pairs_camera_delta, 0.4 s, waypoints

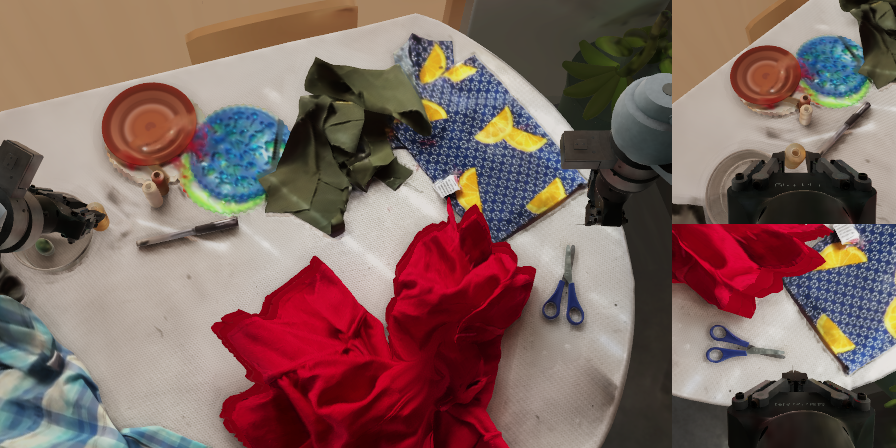R 353 -2 1260, 0 37 93, 4 -93 37, 1. L -330 -17 1223, 24 -5 97, 87 46 -19, 25. Camera 1236, 0 -38 -93

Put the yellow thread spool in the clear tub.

R: position x=+0 y=+1 z=+0 rotation rx=-0.3 ry=-0.1 rz=-0.4 grip=-1 | L: position x=-1 y=-4 z=-12 rotation rx=+0.1 ry=-0.3 rz=-0.1 grip=-25
